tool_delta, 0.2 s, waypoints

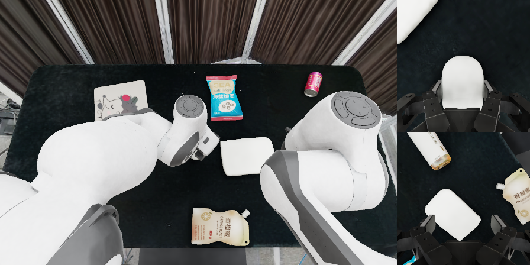R 229 641 160, 0 100 0, -65 0 -76, 85. L -16 849 271, 0 100 0, -64 0 -77, 57. Camera 864, 1 93 36, 100 -1 0

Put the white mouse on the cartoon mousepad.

R500500500500500500501 L500502501500500500460
